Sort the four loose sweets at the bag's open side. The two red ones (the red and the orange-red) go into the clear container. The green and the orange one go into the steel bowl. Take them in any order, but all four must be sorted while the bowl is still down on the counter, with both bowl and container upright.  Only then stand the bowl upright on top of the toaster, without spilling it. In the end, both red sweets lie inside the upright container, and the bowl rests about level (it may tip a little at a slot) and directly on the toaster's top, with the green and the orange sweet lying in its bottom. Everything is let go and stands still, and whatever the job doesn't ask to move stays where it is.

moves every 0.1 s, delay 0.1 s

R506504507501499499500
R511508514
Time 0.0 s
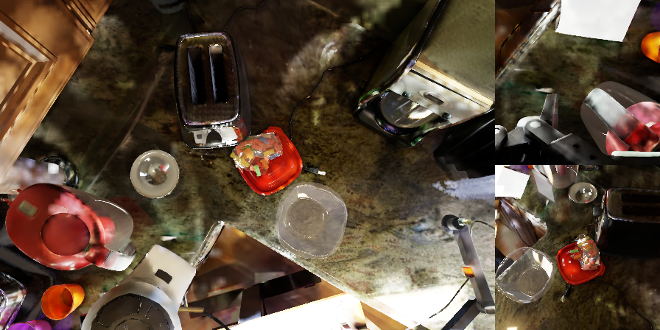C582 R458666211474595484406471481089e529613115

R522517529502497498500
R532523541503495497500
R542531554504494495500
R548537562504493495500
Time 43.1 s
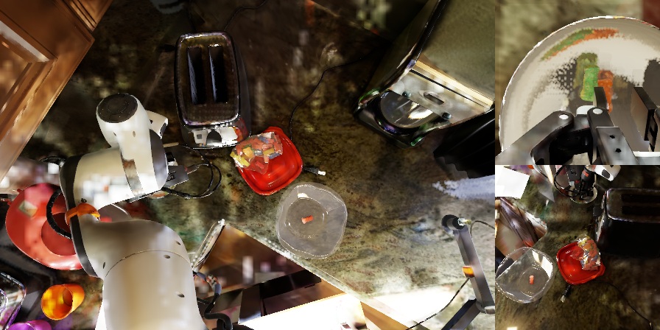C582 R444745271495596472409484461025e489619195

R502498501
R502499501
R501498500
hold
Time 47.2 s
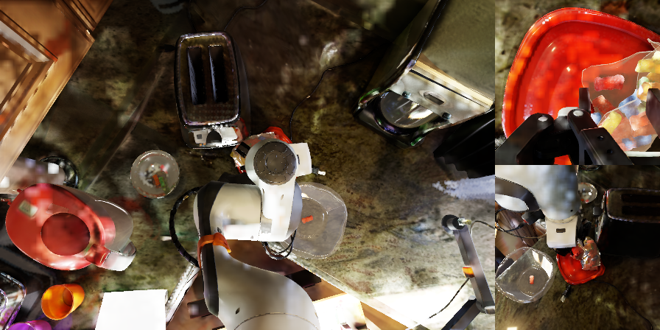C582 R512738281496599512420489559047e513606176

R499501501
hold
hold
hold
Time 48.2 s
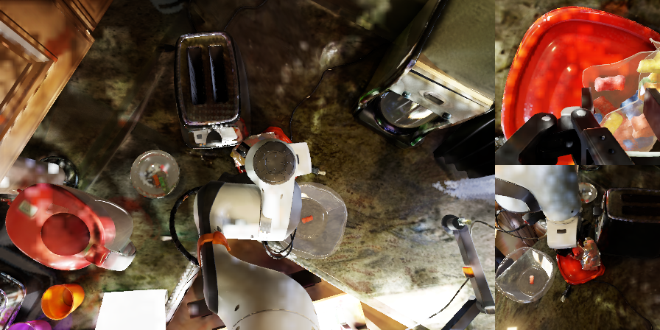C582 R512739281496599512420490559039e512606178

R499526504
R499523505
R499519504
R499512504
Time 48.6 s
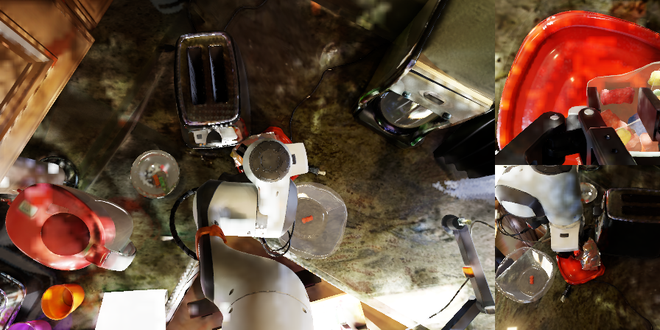C582 R512745281498599510419492559035e510608182

R499506504
R498503503
R498501502
R498501502
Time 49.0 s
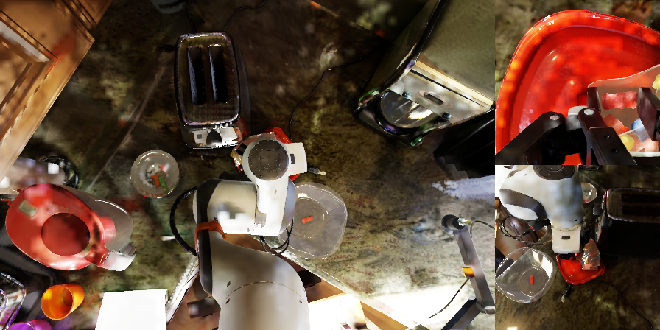C582 R512747282498599510420493559035e510609184

R498501501
R499501501
hold
R500501501500499500466
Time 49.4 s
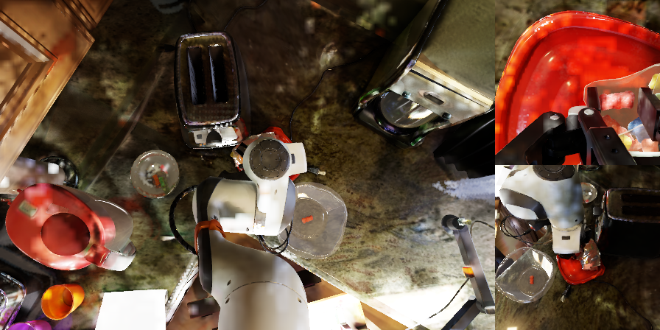C582 R512747282497599510420491559035e510609184

R500501501500499500466
R500501500500499500469
R500500500500500500478
R500500500500500500479
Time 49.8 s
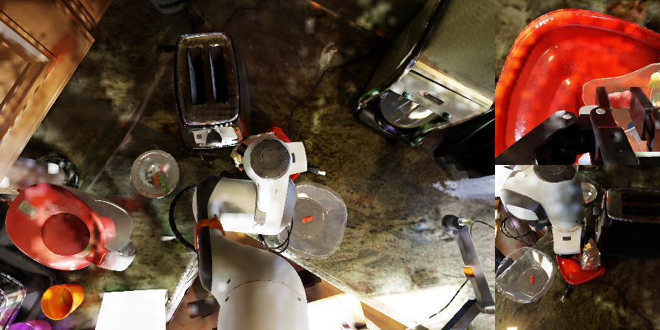C582 R512747282497599510419491559022e509609184

R500500500500500500479
R500500500500500500480
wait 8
R501490499500499500490
R502480499500497500490
R503461496499490499490
R505444492498483499490
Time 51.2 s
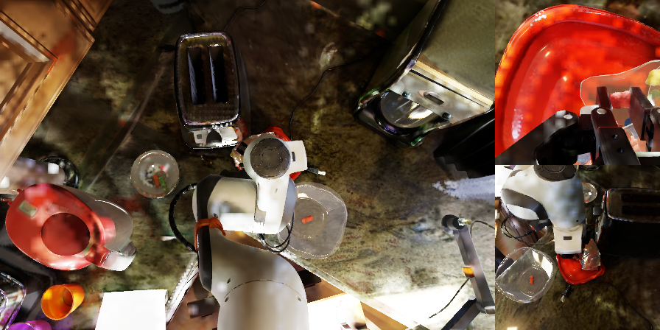C582 R512746283497599511418491557021e510609183

R510424485497475498490
R515411479496469497490
R529420463496464497490
R541435449496462496490
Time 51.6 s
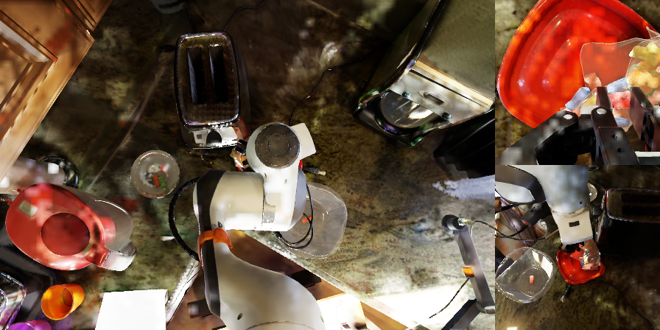C582 R513728283496600508407494535021e514605173

R555461433496461496490
R562481421496461496490
R559504420496463497490
R552518423496465497490
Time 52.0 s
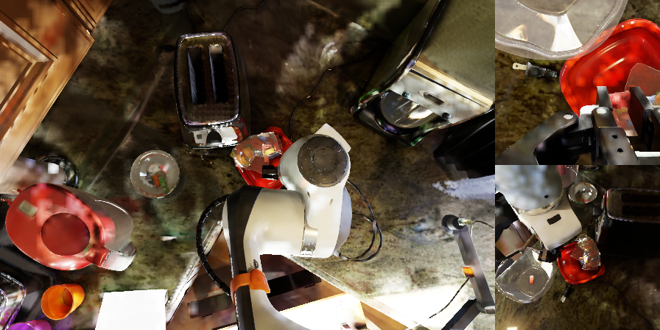C582 R530715269498600503400498498021e521603157

R532541441497476499490
R516559458499485499490
R504564476500492500490
R499565486500496499490
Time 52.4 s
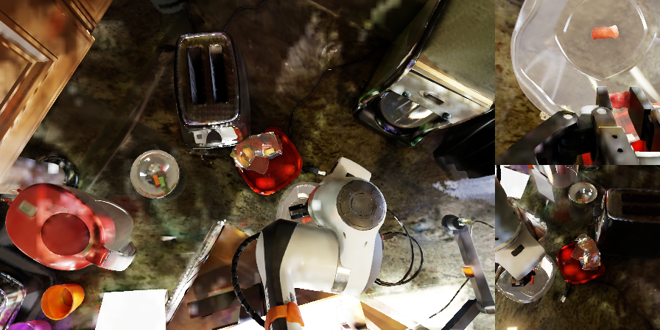C582 R542725254498600501403499475021e525603149

R499553493
R498543497
R497531499
R497524499
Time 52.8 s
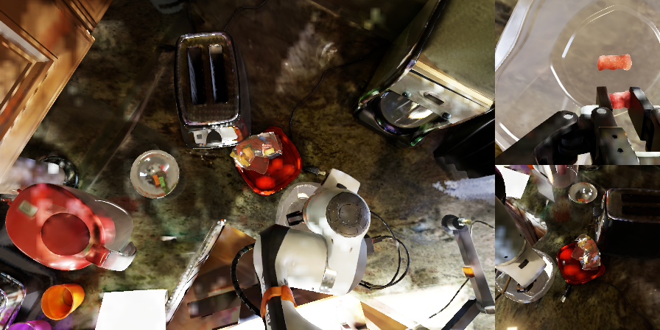C582 R543741252500600500404500473021e523603159

R497515499
R496508498
R496504498
R496501498
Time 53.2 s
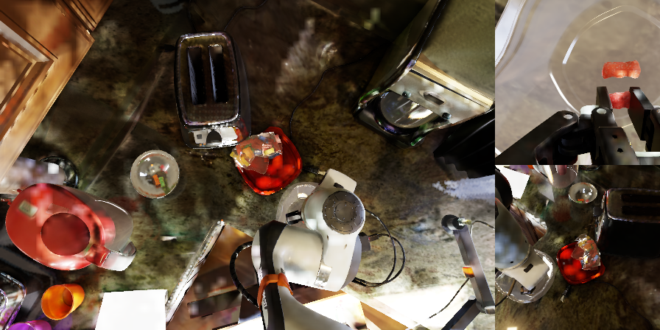C582 R543745252500600500404500473021e522603164

R496501498501499501518
R496501498501499501518
R496501497500499501518
R496500497500500501509
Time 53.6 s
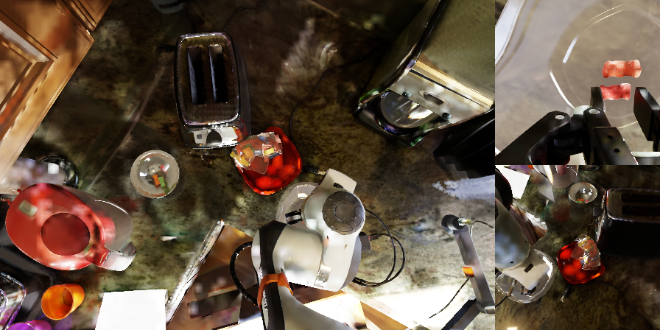C582 R543745252500600500404500472034e522603164

R497500498
R498499499
R499498499
R499498499
